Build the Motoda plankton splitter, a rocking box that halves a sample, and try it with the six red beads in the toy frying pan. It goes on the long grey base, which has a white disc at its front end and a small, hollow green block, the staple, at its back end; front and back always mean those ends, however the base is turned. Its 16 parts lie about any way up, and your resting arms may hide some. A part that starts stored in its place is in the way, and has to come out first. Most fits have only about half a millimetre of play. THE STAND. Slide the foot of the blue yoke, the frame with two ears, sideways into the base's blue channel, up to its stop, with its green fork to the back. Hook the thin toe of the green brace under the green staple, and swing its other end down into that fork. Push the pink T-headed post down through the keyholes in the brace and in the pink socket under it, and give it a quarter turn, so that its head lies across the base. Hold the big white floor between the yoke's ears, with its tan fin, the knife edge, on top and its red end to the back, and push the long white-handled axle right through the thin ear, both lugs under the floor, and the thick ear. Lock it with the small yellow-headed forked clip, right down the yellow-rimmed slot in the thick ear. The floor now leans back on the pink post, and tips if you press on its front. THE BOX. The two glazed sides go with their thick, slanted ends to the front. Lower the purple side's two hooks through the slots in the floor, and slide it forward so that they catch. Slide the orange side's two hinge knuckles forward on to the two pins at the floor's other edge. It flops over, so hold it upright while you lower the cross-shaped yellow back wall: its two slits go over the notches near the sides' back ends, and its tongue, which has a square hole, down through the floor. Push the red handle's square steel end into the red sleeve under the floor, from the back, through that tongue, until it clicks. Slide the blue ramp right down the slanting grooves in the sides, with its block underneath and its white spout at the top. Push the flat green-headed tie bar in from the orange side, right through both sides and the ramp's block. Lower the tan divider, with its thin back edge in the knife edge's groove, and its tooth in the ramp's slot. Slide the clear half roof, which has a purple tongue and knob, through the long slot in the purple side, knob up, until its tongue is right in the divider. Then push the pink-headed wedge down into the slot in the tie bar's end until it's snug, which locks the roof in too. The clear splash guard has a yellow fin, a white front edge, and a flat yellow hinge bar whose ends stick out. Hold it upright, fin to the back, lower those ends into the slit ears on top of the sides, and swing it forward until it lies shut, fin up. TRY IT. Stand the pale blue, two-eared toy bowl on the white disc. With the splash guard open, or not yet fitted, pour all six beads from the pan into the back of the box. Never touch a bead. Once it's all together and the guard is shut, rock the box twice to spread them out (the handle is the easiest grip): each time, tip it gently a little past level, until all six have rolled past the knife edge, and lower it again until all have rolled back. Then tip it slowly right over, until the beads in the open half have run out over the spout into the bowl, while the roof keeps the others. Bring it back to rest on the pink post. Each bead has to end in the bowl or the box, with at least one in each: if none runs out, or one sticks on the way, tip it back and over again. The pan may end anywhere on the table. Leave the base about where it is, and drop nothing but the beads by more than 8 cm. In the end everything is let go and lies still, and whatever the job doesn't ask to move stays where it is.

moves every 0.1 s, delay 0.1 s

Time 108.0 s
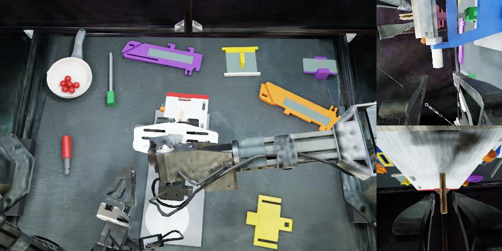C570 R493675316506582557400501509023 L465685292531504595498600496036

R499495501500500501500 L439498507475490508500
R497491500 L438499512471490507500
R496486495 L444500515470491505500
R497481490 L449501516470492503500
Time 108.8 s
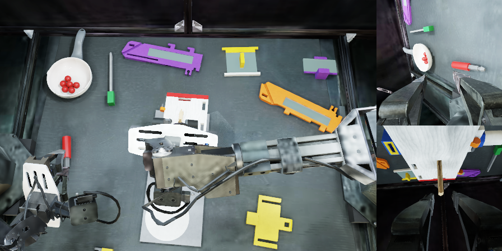C570 R492665311505582557401499510024 L430683297515566574497575434036

R491489464491510511500 L487493501473502490500
R485500457486517518500 L493491500474503488500
R482515449480523523500 L503485499475504484500
R482524445476527526500 L510481498476505481500
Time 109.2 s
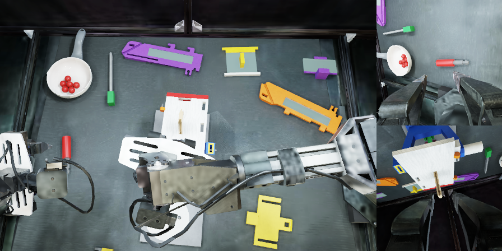C570 R489663299500589546405486527024 L426679297527584548503549413036

R479531444474529528510 L524462498476507472500
R478534444474530529510 L535446499476508464500
R476531445474530531506 L539441502481507463500
R476531446474529532500 L539441505485504465500
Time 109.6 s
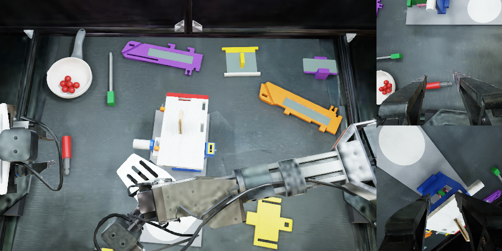C570 R481676281481595524433470568033 L433665297559579518507518402036

R474536449474529532500 L533449506490503471500
R472541450475529532500 L529455507493502475500
R473538455478525529500 L522467506496501482500
R475538458480521526500 L517474505497501486500
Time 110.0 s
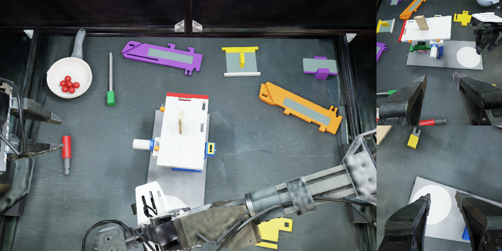C570 R472690264451587510479477595034 L443649299582556508507503400036

R476536466484517521500 L512484502499501492500
R476532471487513517500 L509492501499500496500
R480531479492509512500 L507496500
R482532485495506509500 L506497500
